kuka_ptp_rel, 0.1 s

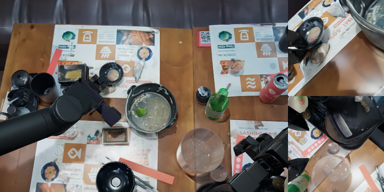R joints -64 -83 64 -154 6 29 91, 267 -218 225, 0 -1 -100, 74 67 0, 59. L joints 101 131 68 -98 -30 23 -35, 567 209 32, 57 -9 -82, -54 71 -45, 6. Camera 144 51 1057, 34 1 -94, 2 -100 0

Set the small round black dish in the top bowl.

R: GRIP(60.4)
L: PTP_REL {A1 -0.01, A2 -0.01, A3 0.04, A4 -0.06, A5 0.01, A6 0.05, A7 0.01}
L: GRIP(0.0)
